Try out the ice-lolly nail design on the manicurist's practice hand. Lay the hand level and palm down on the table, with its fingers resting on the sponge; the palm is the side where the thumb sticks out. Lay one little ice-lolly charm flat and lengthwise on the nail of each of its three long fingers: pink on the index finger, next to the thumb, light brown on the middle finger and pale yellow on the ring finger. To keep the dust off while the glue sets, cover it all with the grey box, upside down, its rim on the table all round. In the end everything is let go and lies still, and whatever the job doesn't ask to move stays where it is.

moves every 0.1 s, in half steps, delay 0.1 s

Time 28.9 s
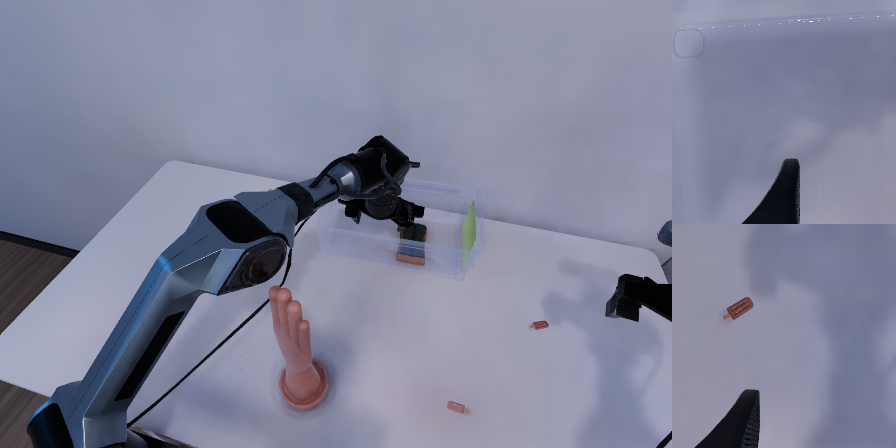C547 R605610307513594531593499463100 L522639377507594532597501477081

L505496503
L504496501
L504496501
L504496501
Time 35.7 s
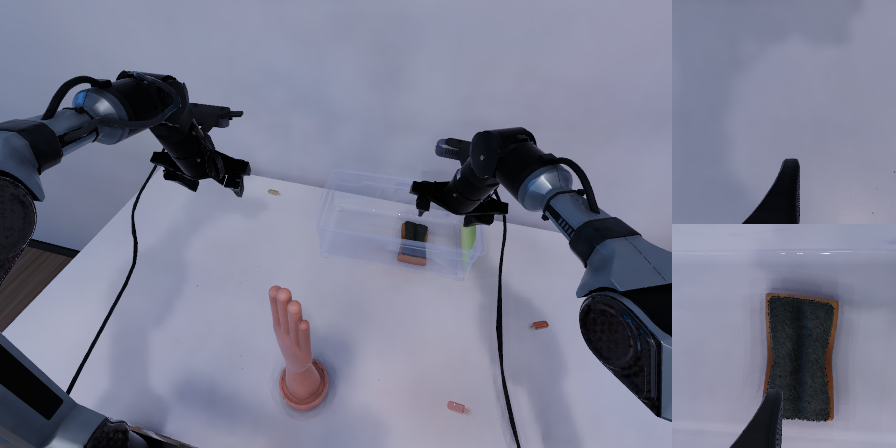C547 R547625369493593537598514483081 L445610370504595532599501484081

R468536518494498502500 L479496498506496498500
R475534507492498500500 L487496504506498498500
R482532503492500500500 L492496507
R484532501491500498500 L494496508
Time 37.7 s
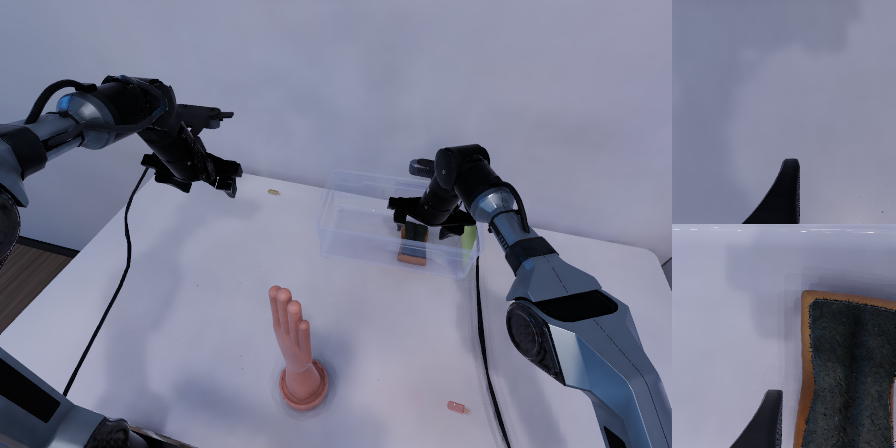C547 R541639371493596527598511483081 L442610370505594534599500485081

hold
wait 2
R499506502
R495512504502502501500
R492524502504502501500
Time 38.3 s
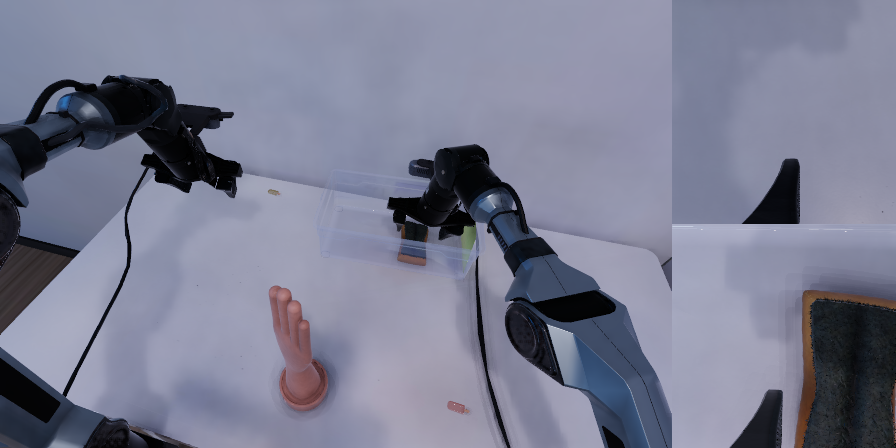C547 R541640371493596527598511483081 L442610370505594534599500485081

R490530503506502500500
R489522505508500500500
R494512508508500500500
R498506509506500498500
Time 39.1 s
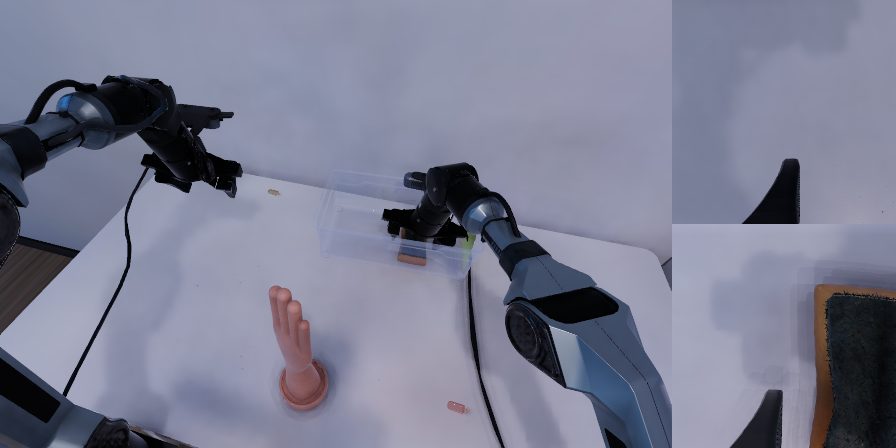C547 R539646371493596529598512482081 L442610370505594534599500485081

R501518504
R502516501502500499495
R502512501502500499495
R502508501502500499492
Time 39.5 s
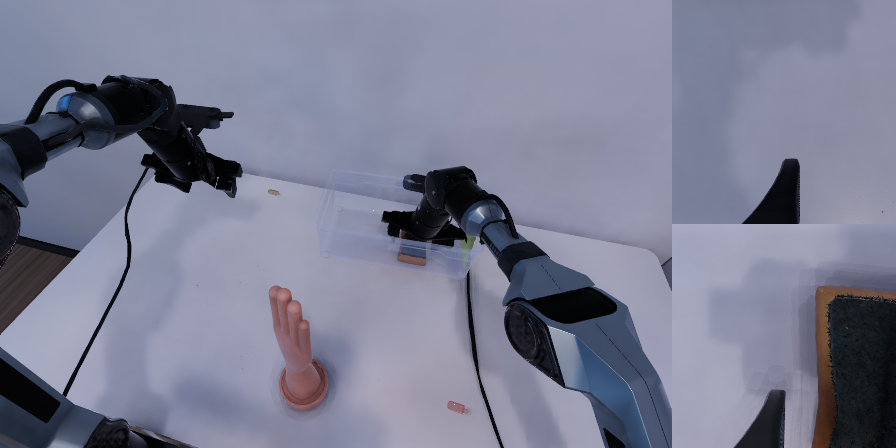C547 R539649371493596529598512482076 L442610370505594534599500485081

R501500504504500499492
R501498504504500499492
R501498504502500499492
R501498502502498499492
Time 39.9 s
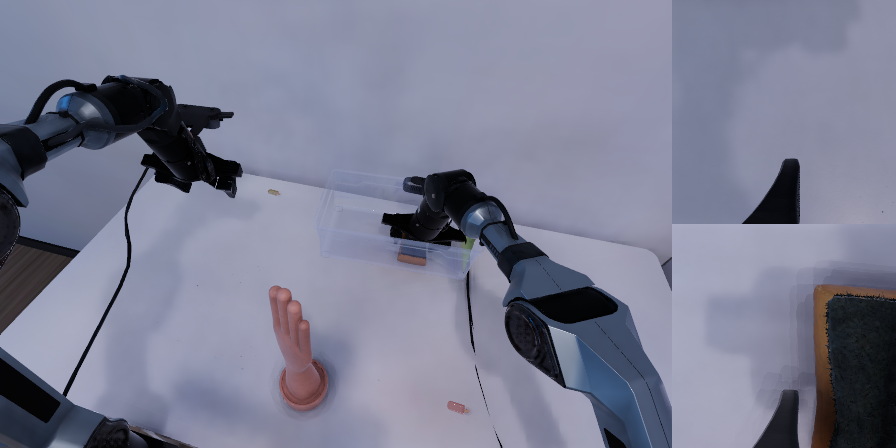C547 R539649371494595529598512482064 L442610370505594534599500485081

R501498502502498499492
R501498502502500499492
R500496500500500500492
R500496500500500500492
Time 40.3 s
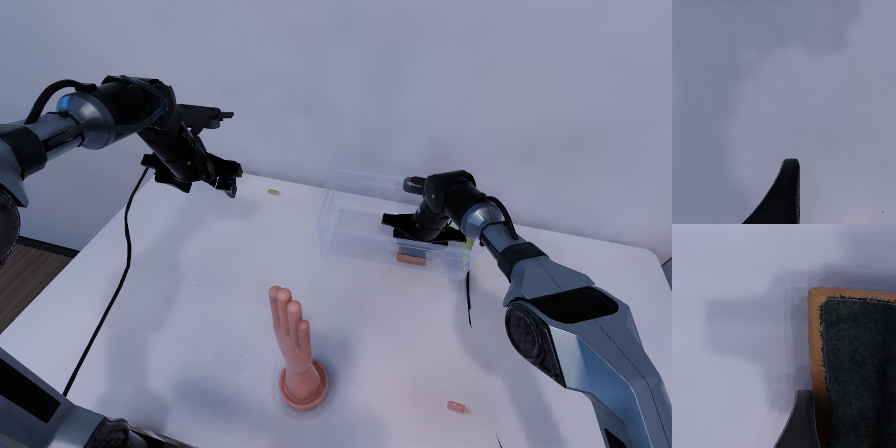C547 R539649372494595530598512482053 L442610370505594534599500485081

R500496500500500500492
R500498500500500500492
R500498500500500500492
R500498500500500500492
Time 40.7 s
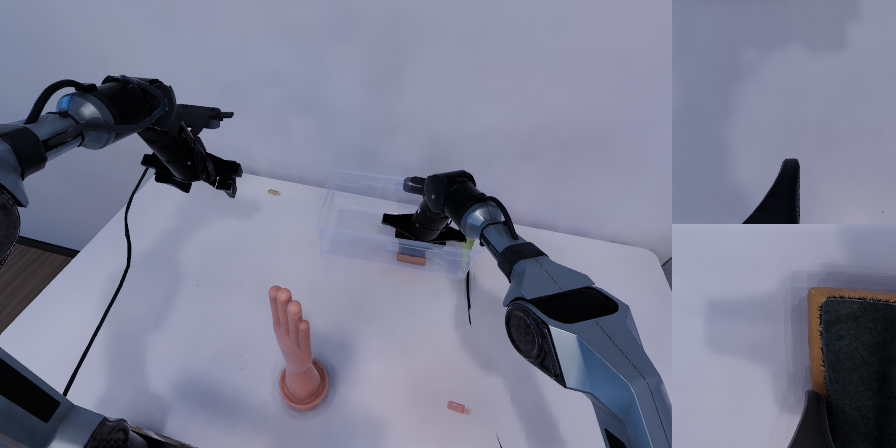C547 R539649372494595530598512482047 L442610370505594534599500485081

R500498500500500500495
R500498500500500500506
hold
hold
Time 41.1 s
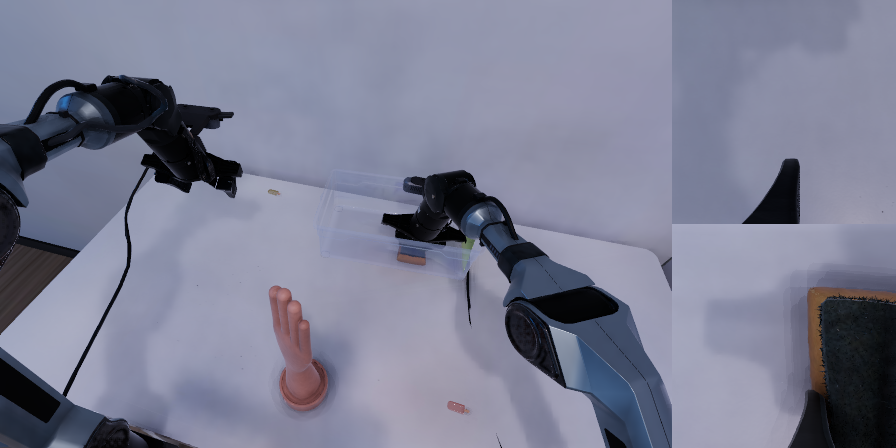C547 R539649371494595530598512482047 L442610370505594534599500485081

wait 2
R500492500
R500486500
R500464500
R501446502
R501418502506500500500
R500402500511500501500
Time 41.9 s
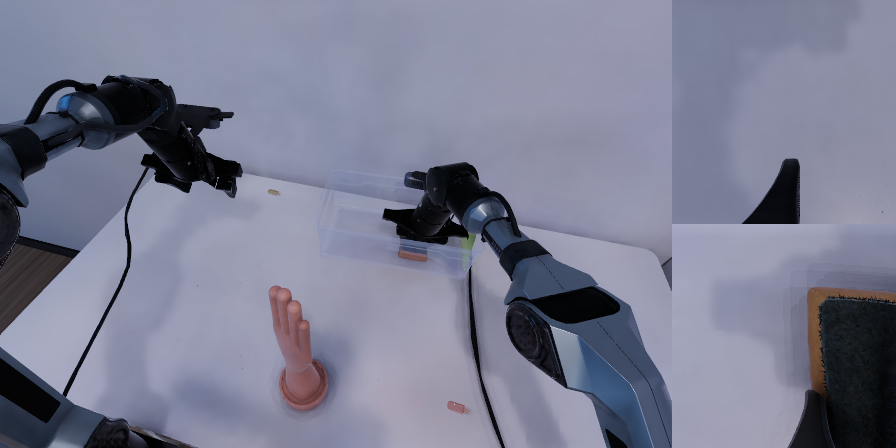C547 R539643371494595529598512482047 L442610370505594534599500485081

R499388498513500502500
R499382496513500502500
R502394479509500502500
R502404466
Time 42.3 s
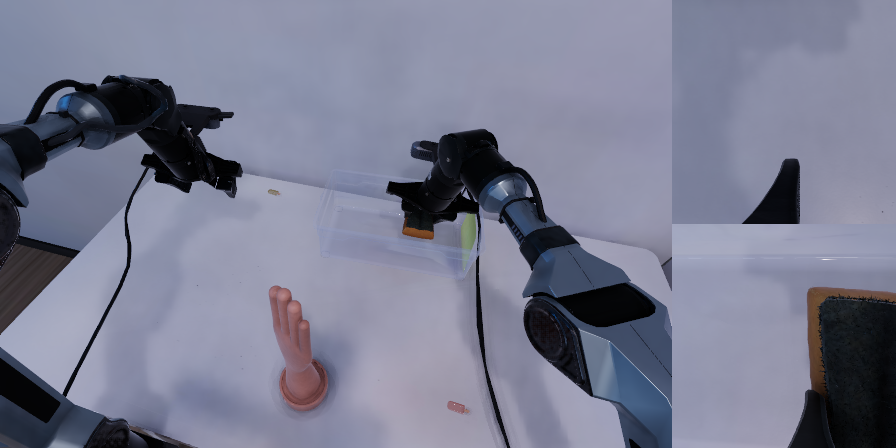C547 R539623371492593536597515483047 L442610370505594534599500485081

R505430446
R506456429498502501500
R504482444
R504502444498502501500
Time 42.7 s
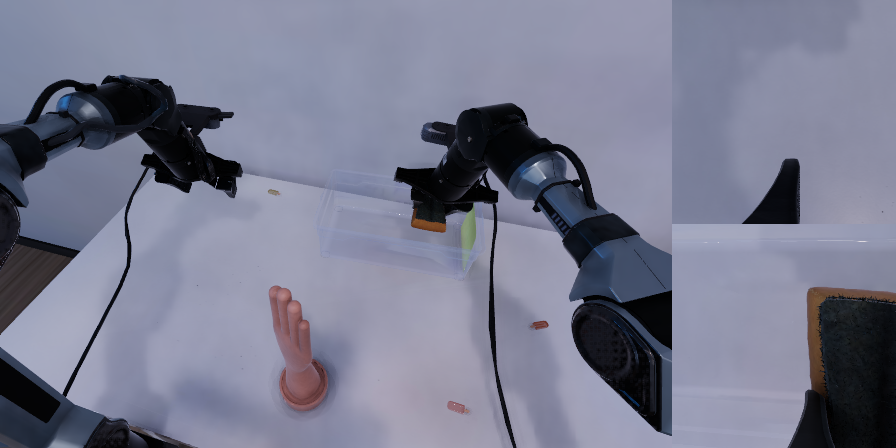C547 R540612361492593536597515483047 L442610370505594534599500485081

R505514438498504499500
R504516443
R504522443500502500500
R505530438500502500500
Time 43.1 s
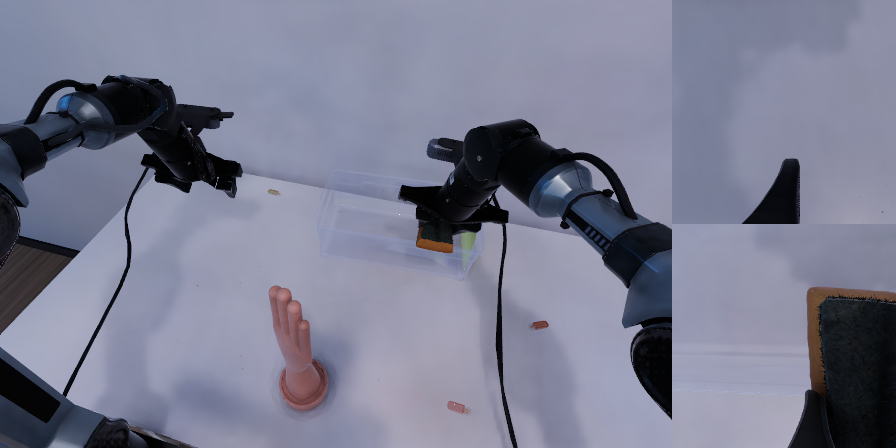C547 R541614350494594534597513481047 L442610370505594534599500485081

R506534436
R506542436498502501500
R507548438
R507552439498502501500
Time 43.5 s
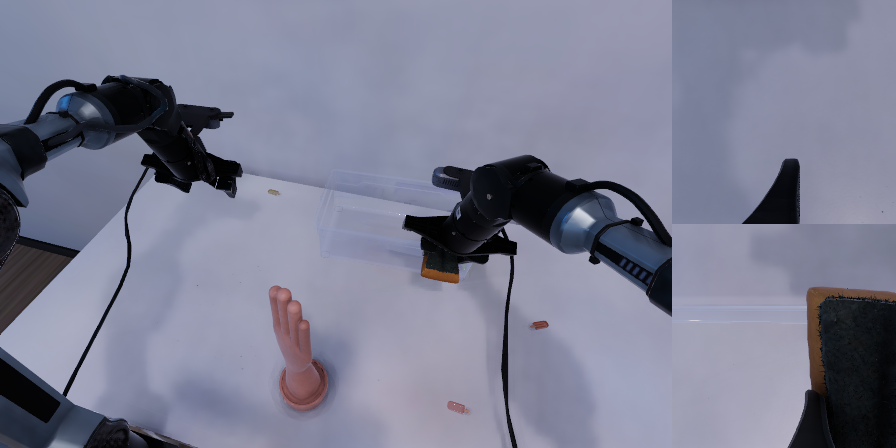C547 R542620338494595532597513480047 L442610370505594534599500485081

R506560444
R505564446500502500500
R506568450500502500500
R505572453
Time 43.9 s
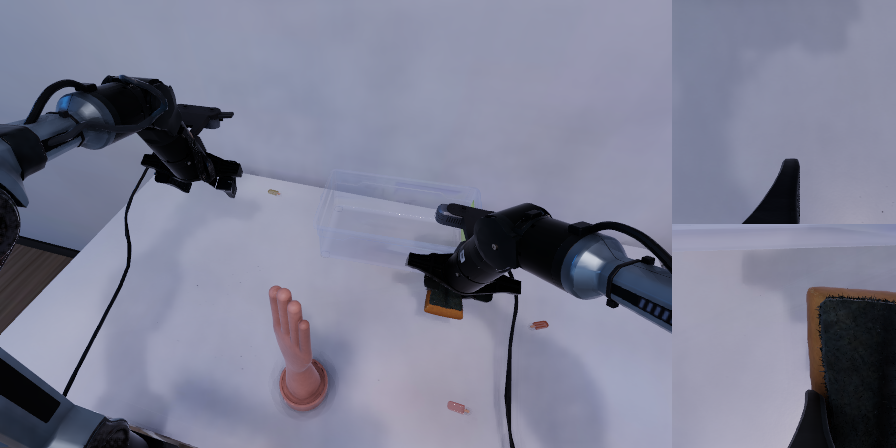C547 R543629329495595530597512479047 L442610370505594534599500485081

R503570460500502500500
R502562466
R501540481
R501538489
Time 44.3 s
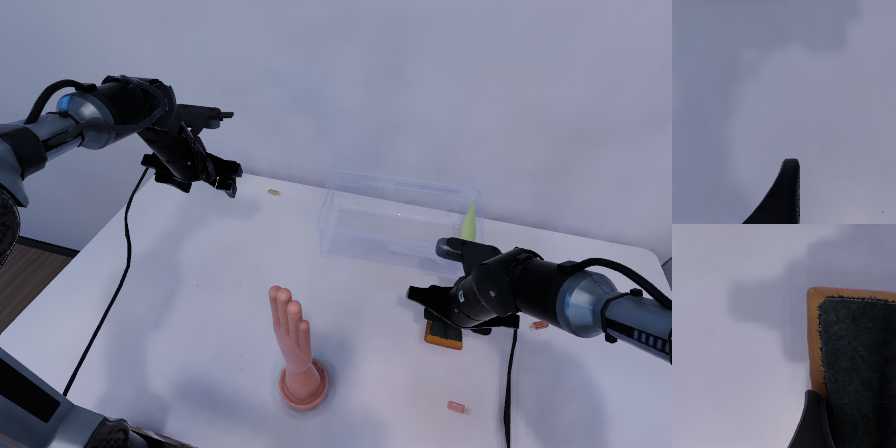C547 R544639321496595530597512478048 L442610370505594534599500485081

R500540494
R500546492
R501546489
R502534491
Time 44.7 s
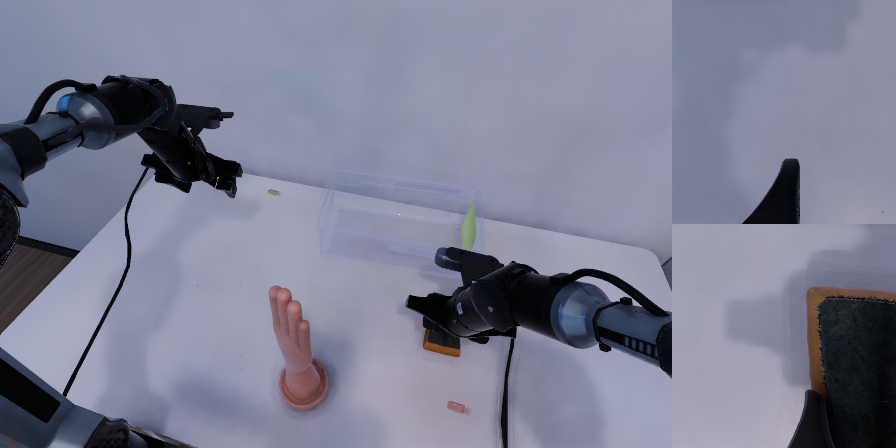C547 R544643321495595531597512478048 L442610370505594534599500485081

R500530494
R500530494
R500532494
R502534493
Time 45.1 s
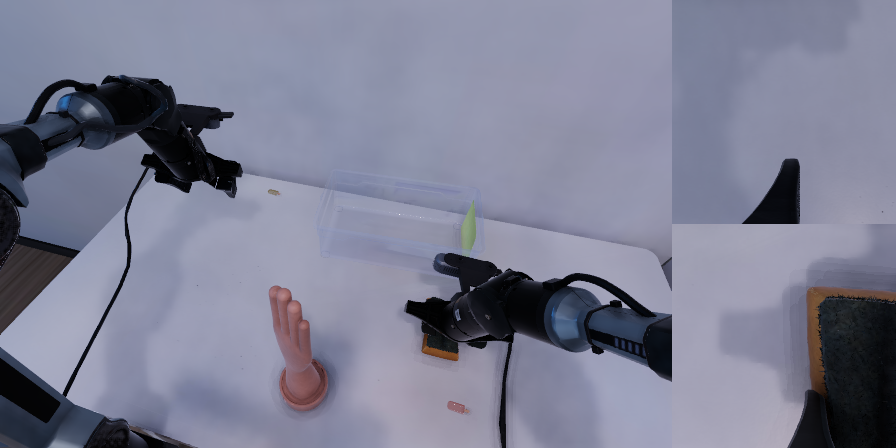C547 R544646320495595531597512478048 L442610370505594534599500485081

R500530494
R501526496
R501524496
R502522493
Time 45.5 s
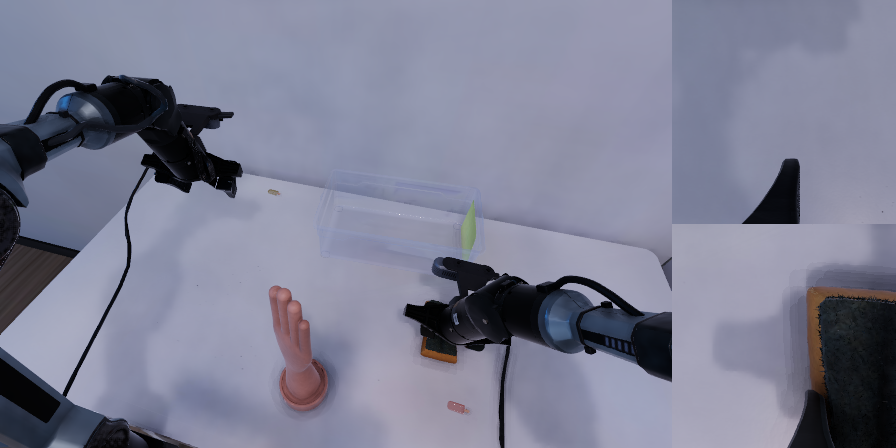C547 R544648321495595531597512478048 L442610370505594534599500485081

R502518493
R502516493
R502516493
R502516493
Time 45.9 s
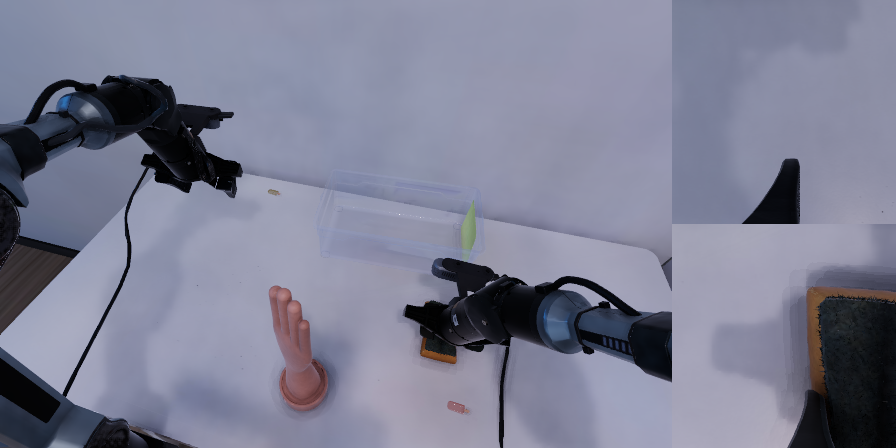C547 R544648320495595531597512478048 L442610370505594534599500485081

R503514495
R501508498
hold
hold
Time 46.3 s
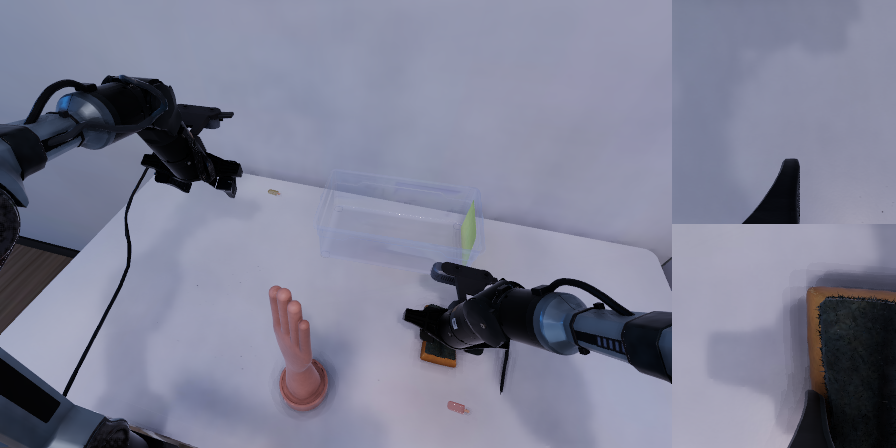C547 R544650320495595530597512478048 L442610370505594534599500485081

hold
R500500500498500501525
R500500500498500501525
R500500500498500501514
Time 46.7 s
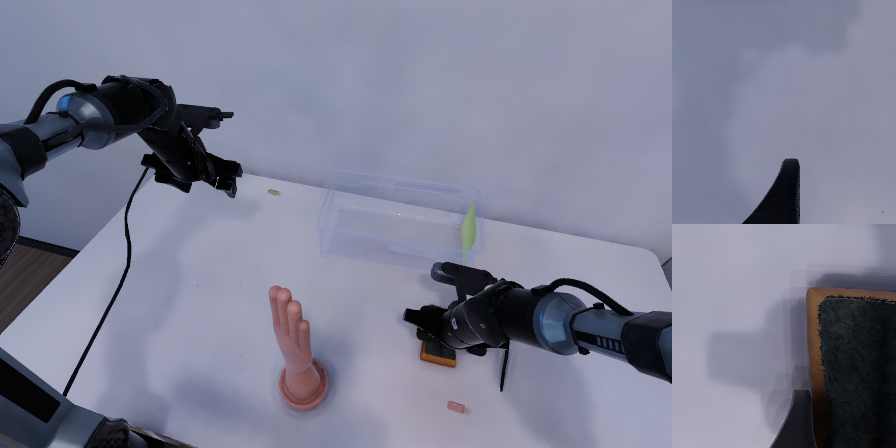C547 R544650320495595530597512478070 L442610370505594534599500485081

hold
hold
hold
hold
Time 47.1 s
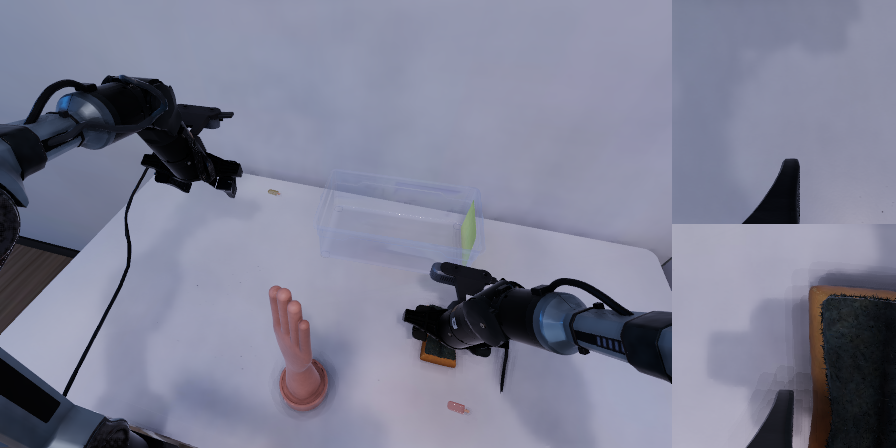C547 R544650320495595530597512479071 L442610370505594534599500485081

hold
hold
hold
hold
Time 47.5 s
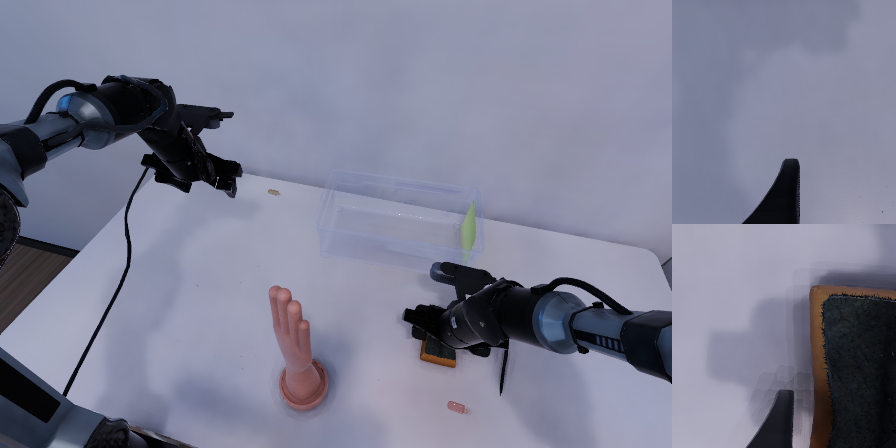C547 R544650320495595530597512478071 L442610370505594534599500485081

R500490500 L502504493498496499500
R500480500 L506510486494494495500
R507456502 L513522467488488487500
R512434505504502499500 L519530453482482480500
R533422511506502498500 L525534443476478476500
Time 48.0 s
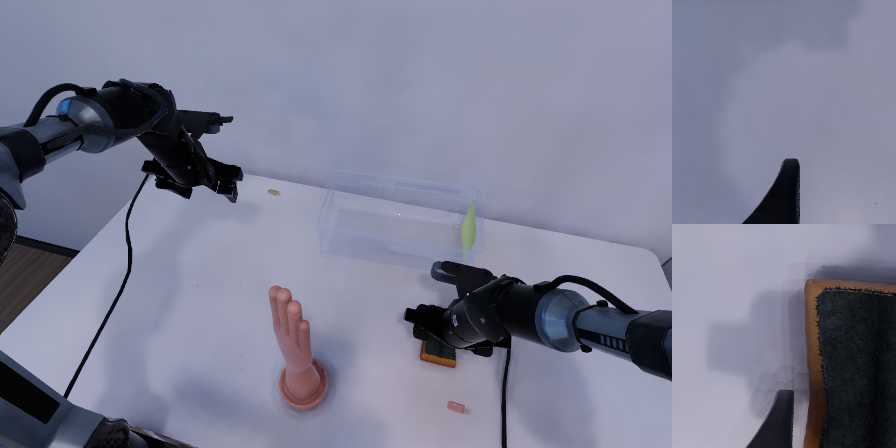C547 R545647319496596528597511478071 L443612367507595531599496488081

R551424512506504498500 L526534438474474474500
R551440510503504497500 L520528446477478480500
R559448508503506497500 L519524451480480483500
R567452507505506496500 L519522453480482483500
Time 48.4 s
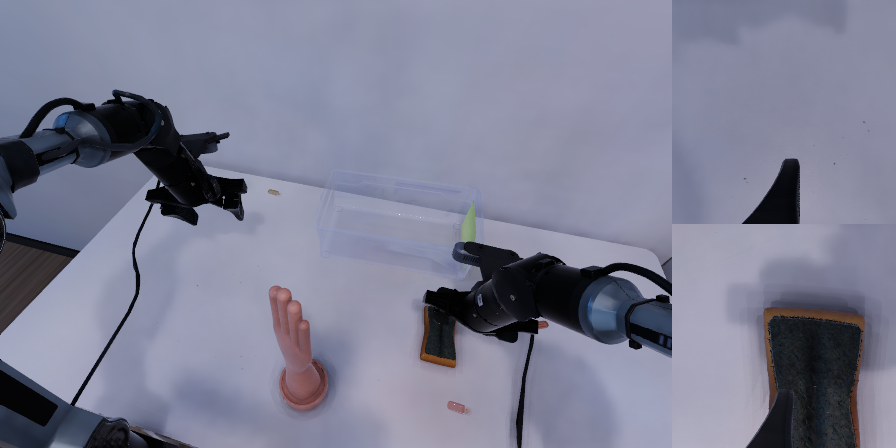C547 R553637321498596529597509476071 L447618358516597520598483503081

R579452506505506496500 L519522451480480483500
R558462506505504496500 L515516460483484486500
R559462501505504496500 L515514460483484486500
R566458497505504496500 L517514458481484487500
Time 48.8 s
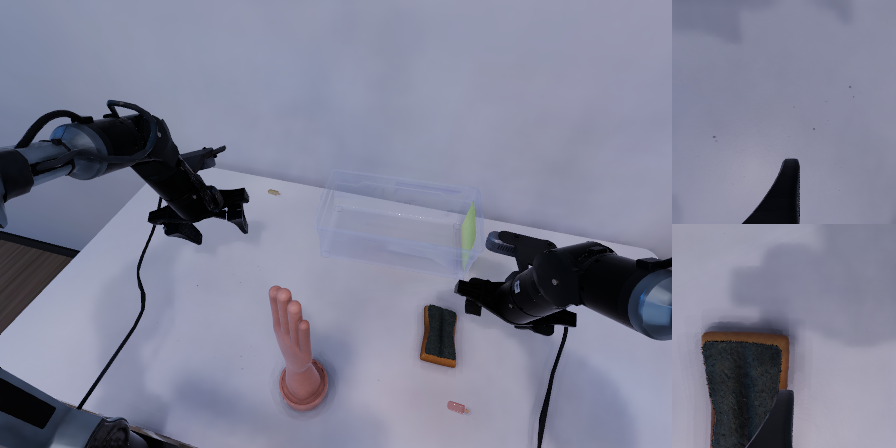C547 R563632321501596530596508473071 L449620352522596515596476512081

R576452496505504494500 L519516453478482483500
R562462496505504496500 L516512462481486487500
R558462491505504496500 L515510460481486487500
R563458488505504496500 L517510458481484487500
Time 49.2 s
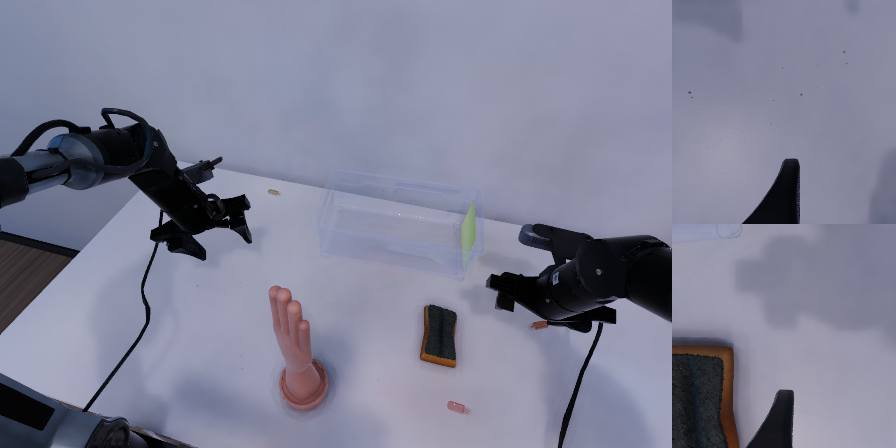C547 R574627320504595531595506470071 L452622346528595509593470523081

R576454482503504495500 L521514450479480485500
R558464485503504495500 L518510461482484489500
R557462481503504495500 L518508461482484489500
R562456477505504494500 L517508459481484487500
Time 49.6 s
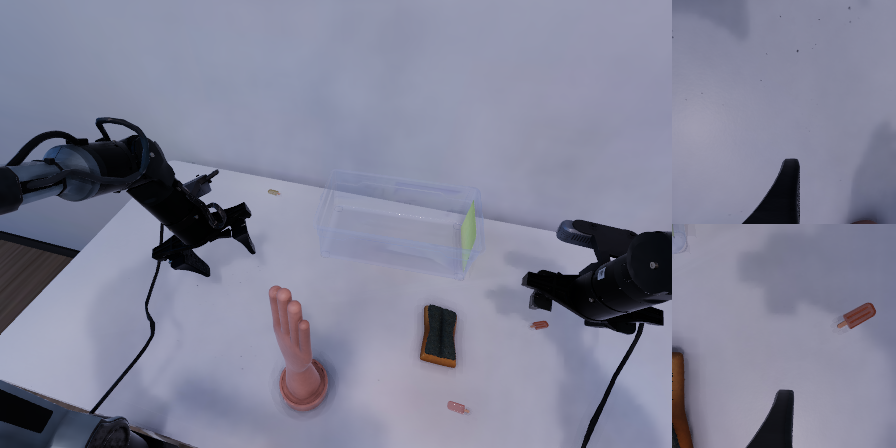C547 R585622317507595530595504468071 L454624340534594504588467534081

R571452473505504494500 L519510453478482483500
R554460480505502496500 L516506462481486487500
R553460474505502494500 L520506461480484487500
R557458468505504494500 L524506453477480486500
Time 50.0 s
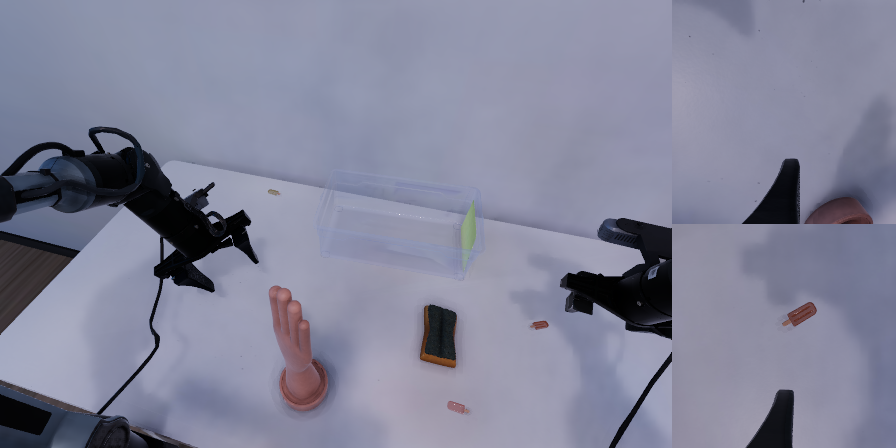C547 R595616313509595530594502466071 L457626334540592499582464544081

R557458467505504494500 L523506451477480486500
R546462472505504494500 L526504446472476483500
R537466477505502494500 L529504441469474480500
R523474485 L533504436464470477500
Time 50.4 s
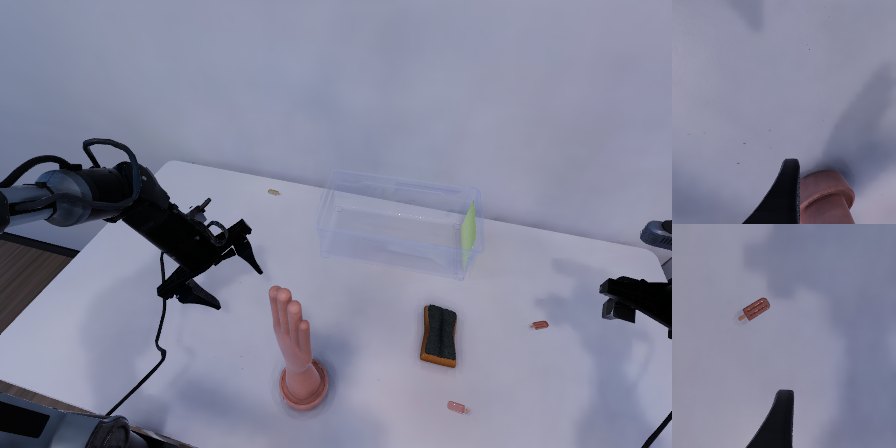C547 R603612308512594531593500463071 L460627326548588494572464559081

R512482492 L535502435464468477500
R504486499 L536498437464468477500
R502488501 L534496440464468477500
R502488501 L533494442464468477500
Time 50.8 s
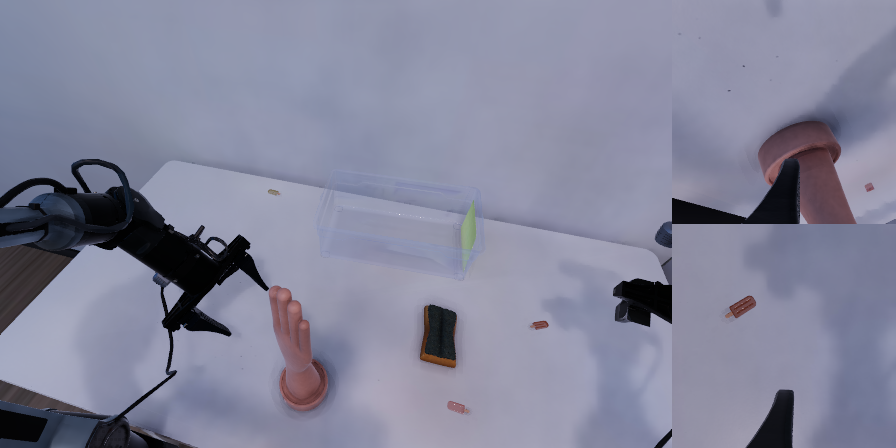C547 R604611307513594531593499464071 L465627317559580489556469577081

R502488501 L534492444462468478500
R502490501 L533490449463468480500
R502494501 L531490451465470479500
L523490464475480485500
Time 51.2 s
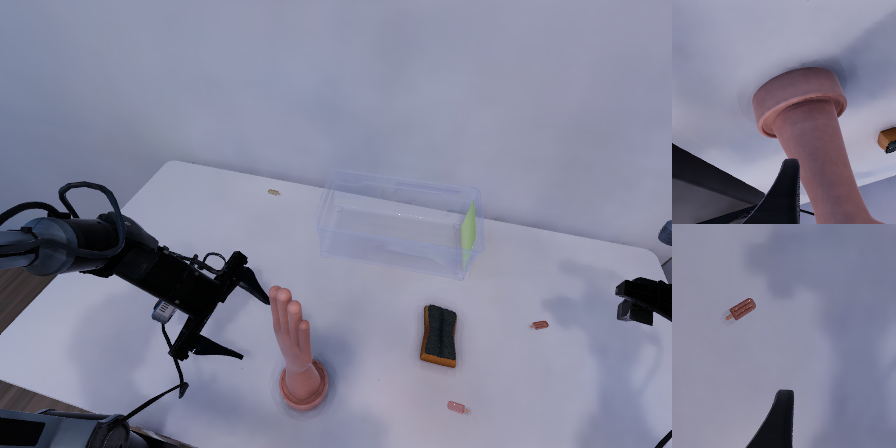C547 R604610307513594532593499463071 L470627309569571488538479590081

L522490468475482485500
L520490469475482486500
L520490469475480486500
L514490477482486489500
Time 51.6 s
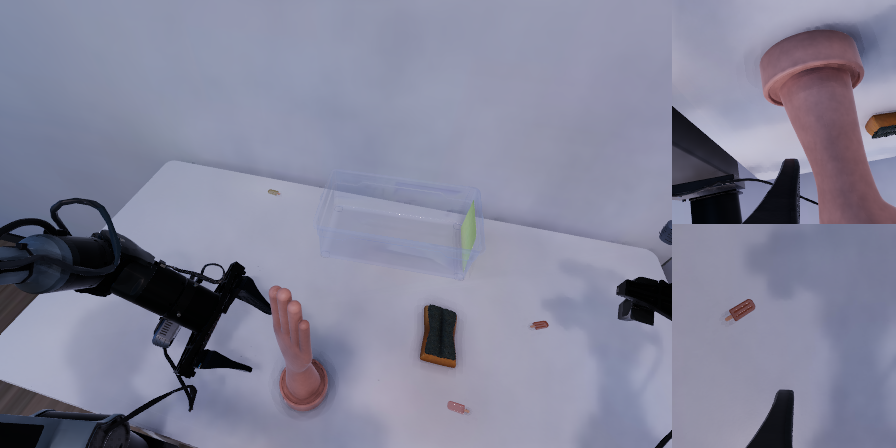C547 R605610307513594532593499463071 L472627305574567488528486595081

L513490480482488489500
L513490480482490489500
L514490477480488489500
L515490479482488489500
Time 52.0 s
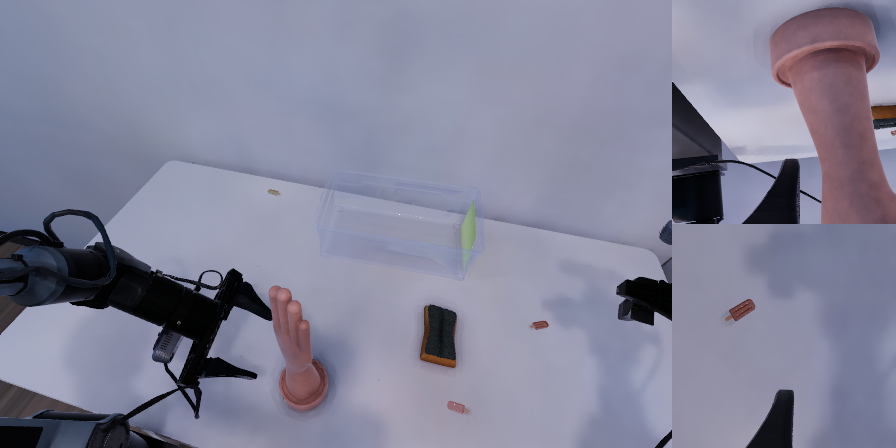C547 R605610307513594532593499463071 L474626303577562490519493598081

L515490479483490491500
L513490481485490490500
L510490485487494491500
L509492487491498492500
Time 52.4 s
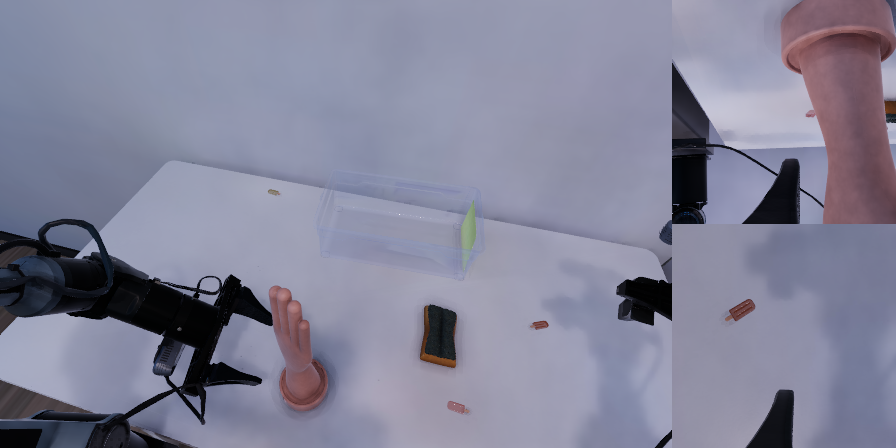C547 R605610307513594532593499463071 L475626301580560491512498599081

L507492489494500493500
L505494490494500495500
L506494492494502495500
L506494492494502495500
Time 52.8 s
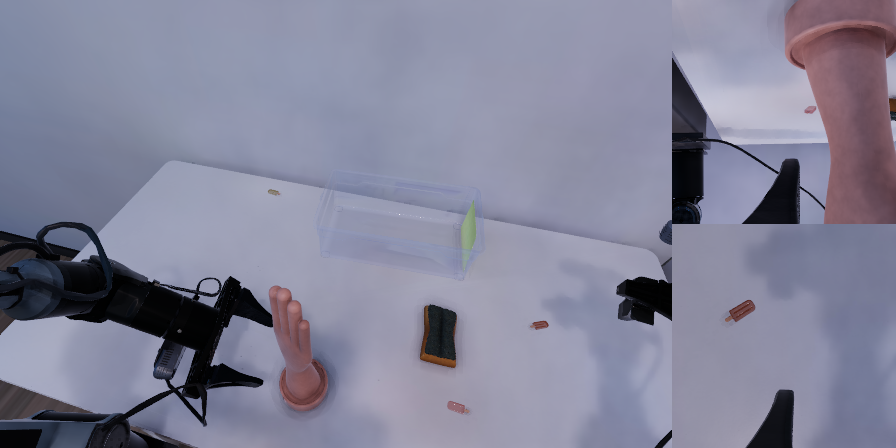C547 R605610307513594532593499463071 L475625301580559491512499599081

L504494493494502495500
L503496495
hold
hold
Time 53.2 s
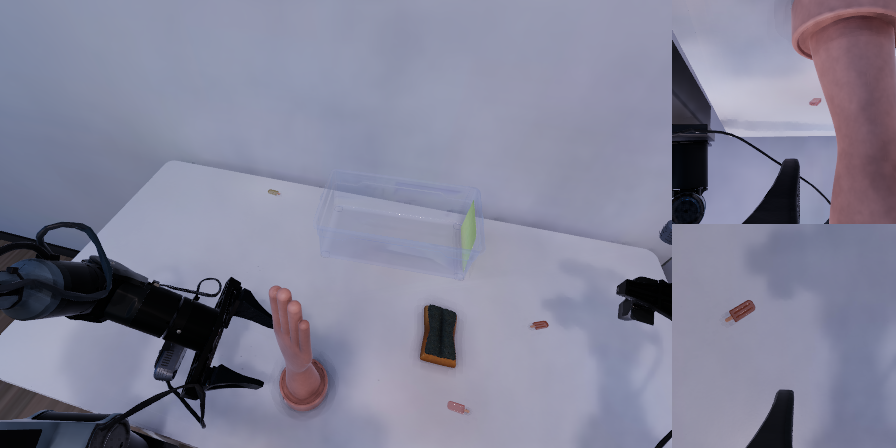C547 R605610307513594532593499463071 L476624300581557490513500599081

hold
hold
hold
hold
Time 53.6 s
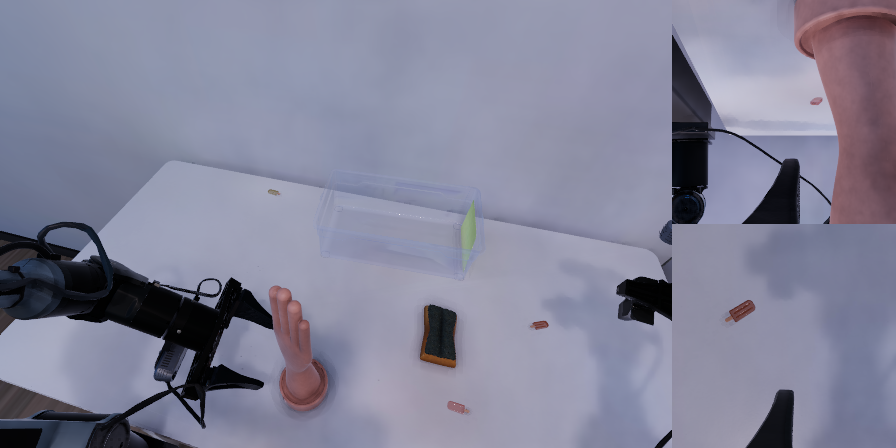C547 R605610307513594532593499463071 L476624300581557489513501599081

hold
L506504500
L514508498
L527518498
L537528497
L527526498
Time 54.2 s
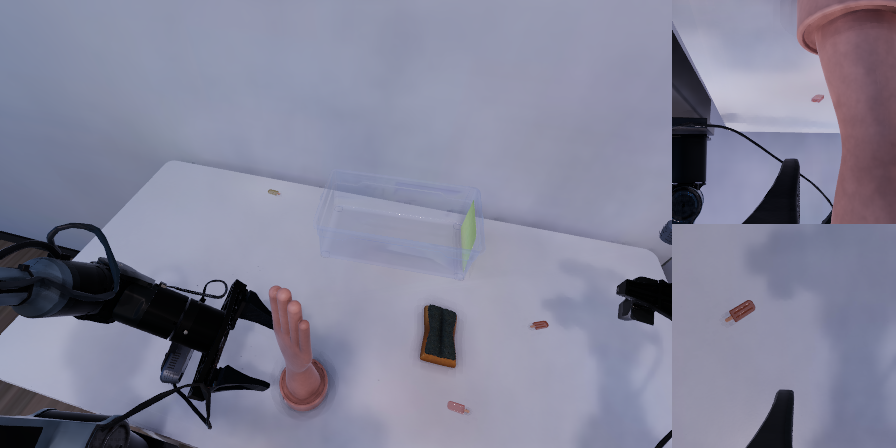C547 R605610307513594532593499463071 L480626299582556488513503599081

L523524500
L522524498
L522524498
L516520497
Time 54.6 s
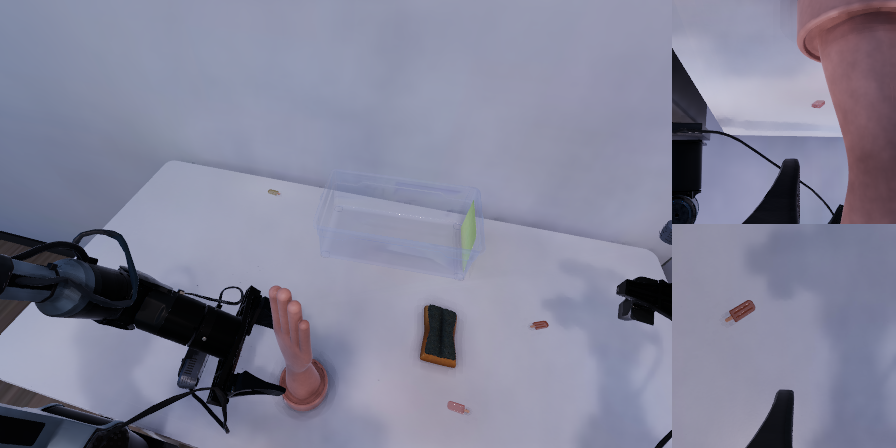C547 R605610307513594532593499463071 L484629299582556489512502599081

L512518499
L512516497
L512516497
L512516497
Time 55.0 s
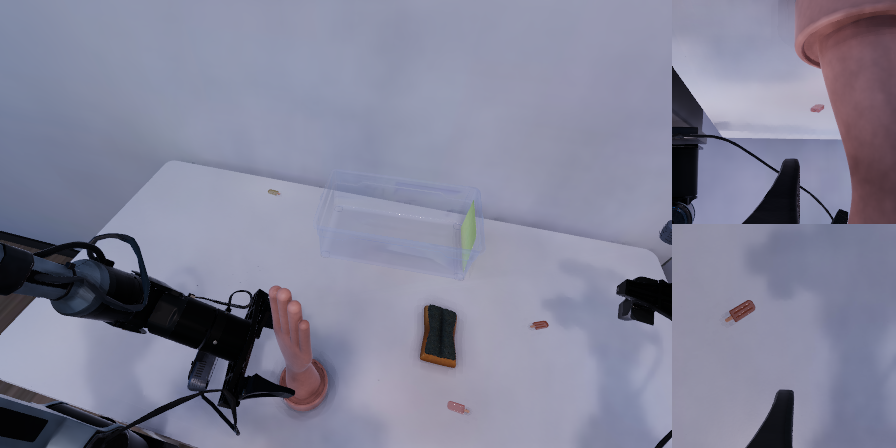C547 R605610307513594532593499463071 L486631299582556489512502599081

L511518495
L509516495
L505512496505502503494
L501510498503502503494
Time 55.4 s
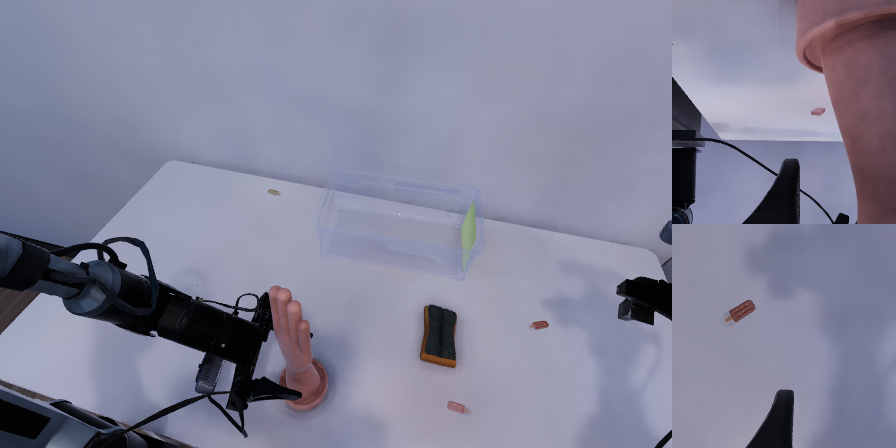C547 R605610307513594532593499463071 L488632299582556490511502599078

L499508496503502503488
L496508495503502503488
L497508497503502503488
L497508497503502503488
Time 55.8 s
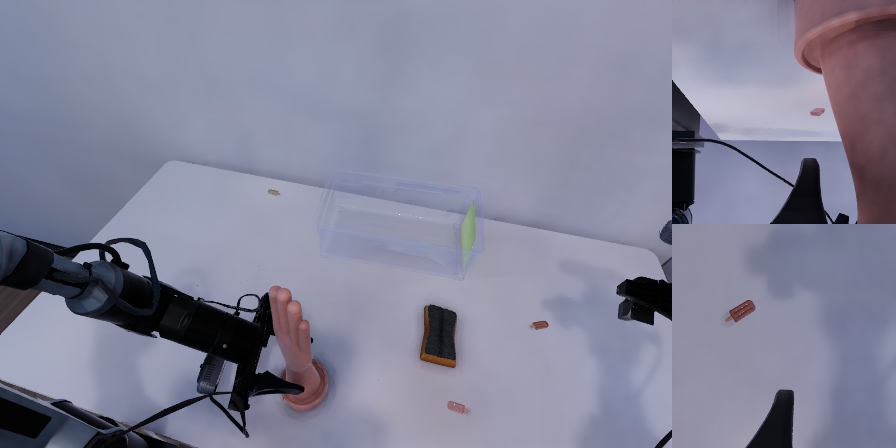C547 R605609307513594532593499463071 L488632299582556490512501599061

L497506497503502503488
L499504498501502502488
L499502498501500502488
L500500500500500500488
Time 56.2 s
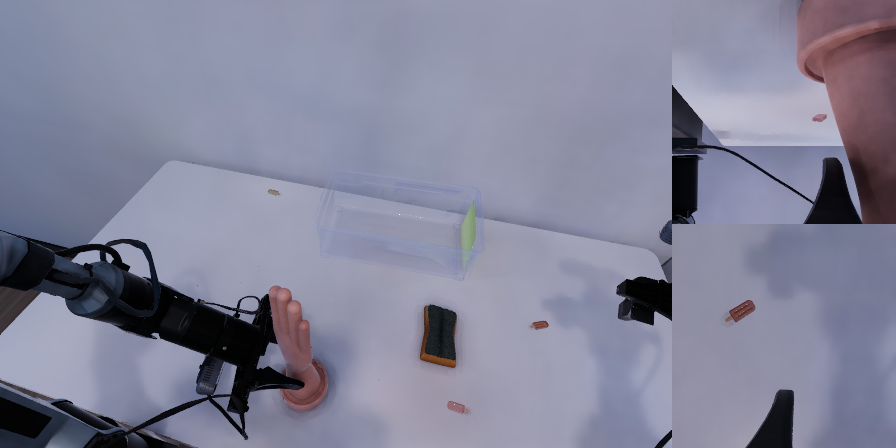C547 R605609307513594532593499463071 L488633298581557490512501599042

L500500500500500500488
L500498500500500500488
L500498500500500500494
L500498500500500500494
